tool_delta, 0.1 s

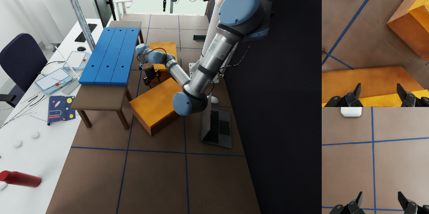R 48 812 1951, -4 100 -9, 8 9 99, 87. L -38 877 808, 28 95 -16, 78 -13 61, 88. Camera 1013, 1 83 56, 100 -1 0

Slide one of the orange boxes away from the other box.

L504498524496490501500
